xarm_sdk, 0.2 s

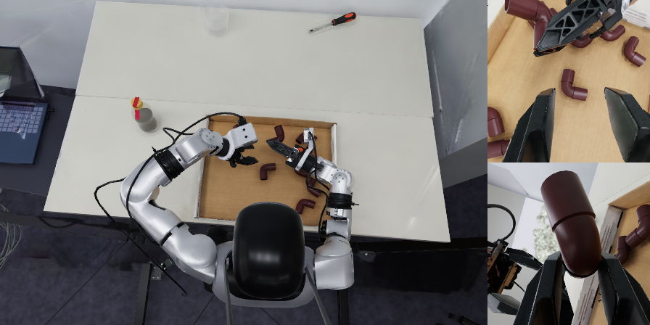R 332 -19 120, 46 89 0, 31 -16 -94, 22. L 285 31 151, 11 -72 -68, -95 -29 15, 38. Camera -24 53 1003, 32 0 -95, 5 -100 2
right.set_servo_cartesian([332.4, -18.7, 120.2, -90.0, -20.5, -27.7])
right.set_gripper_position(234)
left.set_servo_cartesian([285.0, 30.7, 150.9, 167.9, -45.7, -64.5])
left.set_gripper_position(393)

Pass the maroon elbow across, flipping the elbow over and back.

right.set_servo_cartesian([332.3, -17.6, 118.7, -90.9, -60.3, -27.2])
right.set_gripper_position(109)
left.set_servo_cartesian([284.9, 30.6, 150.9, 167.9, -45.7, -64.4])
left.set_gripper_position(400)
